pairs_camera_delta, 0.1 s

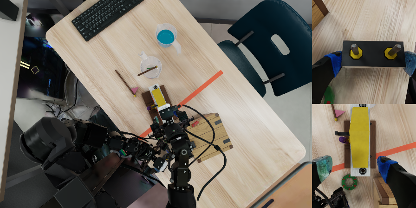R 34 40 873, -22 -48 85, 92 -38 2, 61. L 37 253 1024, 63 47 62, -56 83 -6, 80. Camera 1074, 0 -6 -100

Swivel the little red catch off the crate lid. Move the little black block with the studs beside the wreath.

R: position x=+1 y=+1 z=+0 rotation rx=+0.0 ry=-0.1 rz=+0.1 grip=+1 | L: position x=+5 y=+4 z=+2 rotation rx=-0.2 ry=+1.1 rz=+0.6 grip=-20
